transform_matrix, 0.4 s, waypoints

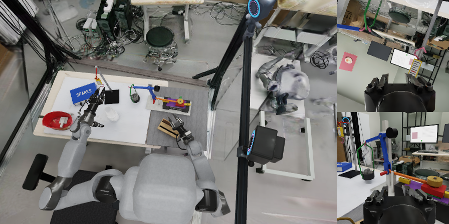R 477 -20 148, 77 60 -21, 61 -79 0, 34. L 546 432 339, 99 -13 -6, 10 92 -37, 40. Camera 62 -32 1294, 36 2 -93, 10 -99 1
right matrix: 0.168 0.611 0.774 0.477 0.125 -0.792 0.598 -0.020 0.978 -0.003 -0.209 0.148; gripper: 0.034
left matrix: -0.102 0.101 0.990 0.546 -0.357 0.925 -0.131 0.432 -0.929 -0.367 -0.058 0.339; gripper: 0.040

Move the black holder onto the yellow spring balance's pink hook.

right matrix: 0.168 0.610 0.774 0.477 0.124 -0.792 0.598 -0.020 0.978 -0.004 -0.209 0.148
left matrix: -0.403 0.338 0.851 0.534 -0.599 0.606 -0.524 0.418 -0.692 -0.720 -0.042 0.355
